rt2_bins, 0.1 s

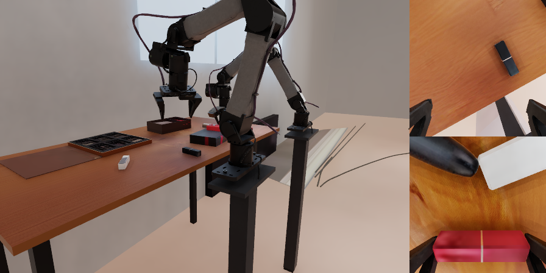R 378 -260 19, -2 -1 -100, 97 -23 -2, 77. L 249 282 152, 20 -14 -97, -57 -82 0, 89. Camera -290 914 287, 54 -80 -24, -83 -56 0

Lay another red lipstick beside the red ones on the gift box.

0 126 135 138 128 128 131 64 128 128 128 128 128 128 1
